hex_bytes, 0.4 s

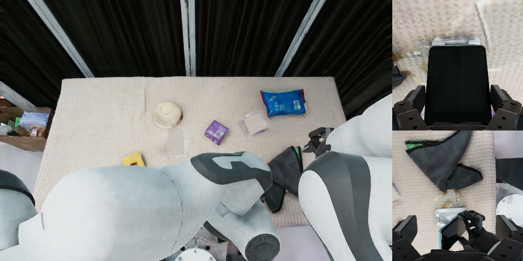R 255 532 125, -1 100 3, -6 3 -100, 85. L 123 772 128, 1 86 50, -100 -1 4, 70. Camera 860, -1 92 39, 100 1 0

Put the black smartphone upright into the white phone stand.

8008008008008008000047FD7FB802800800800A47
